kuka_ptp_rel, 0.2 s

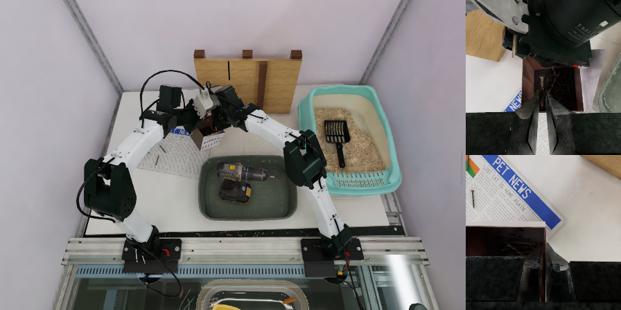R joints 39 133 115 -23 -6 14, 459 100 121, 52 56 -65, 55 -80 -25, 3. L joints -16 95 76 -24 25 41, 419 137 191, 53 -59 -61, -84 -48 -26, 7. Camera -177 -3 949, 51 3 -86, 0 -100 -3

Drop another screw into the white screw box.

R: PTP_REL {A1 -0.04, A2 -0.07, A3 -0.09, A4 0.01, A5 0.01, A6 -0.02}
R: GRIP(0.0)
L: PTP_REL {A1 0.85, A2 -1.01, A3 -0.93, A4 0.28, A5 -1.72, A6 -2.62}
L: GRIP(28.3)
